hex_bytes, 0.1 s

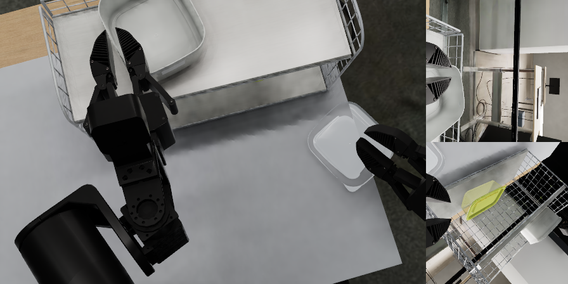R 234 863 137, -77 11 63, 38 -72 58, 21. L -117 671 222, -25 31 92, 96 -1 26, 11. Camera 965, 0 99 15, 100 0 0

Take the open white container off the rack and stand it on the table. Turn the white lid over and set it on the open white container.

74F7997247F887B639CA28058057FE800800800DF9
